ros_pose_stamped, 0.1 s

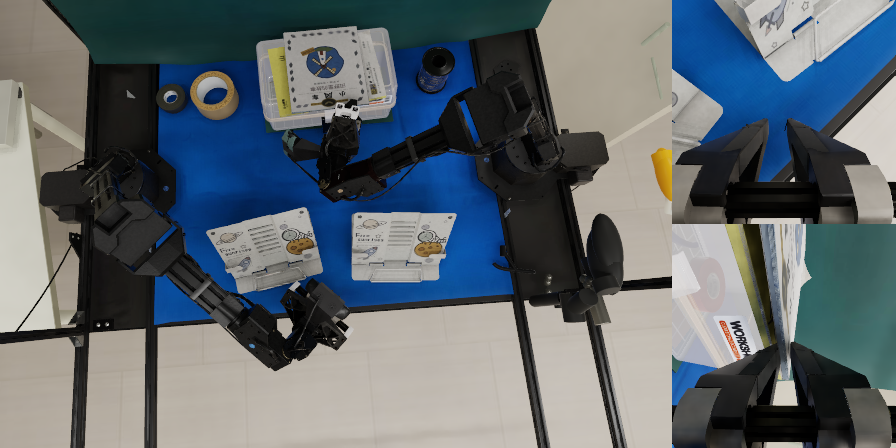R 106 -66 168, 95 -27 -18, 17 -6 98, 5. L -292 6 74, 48 -47 -74, -70 -72 1, 12. Camera -318 -2 941, 21 -1 -98, -8 -100 0
right_pose: {position: {x: 0.1061, y: -0.0662, z: 0.1682}, orientation: {x: 0.614, y: 0.459, z: 0.387, w: 0.511}}
right_gripper: {position: 0.0053}
left_pose: {position: {x: -0.2925, y: 0.0056, z: 0.0742}, orientation: {x: 0.865, y: -0.349, z: 0.334, w: 0.138}}
left_gripper: {position: 0.0124}

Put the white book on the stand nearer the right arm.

right_pose: {position: {x: 0.1051, y: -0.0660, z: 0.1915}, orientation: {x: 0.579, y: 0.434, z: 0.416, w: 0.551}}
right_gripper: {position: 0.0000}
left_pose: {position: {x: -0.2925, y: 0.0057, z: 0.0742}, orientation: {x: 0.865, y: -0.349, z: 0.335, w: 0.138}}
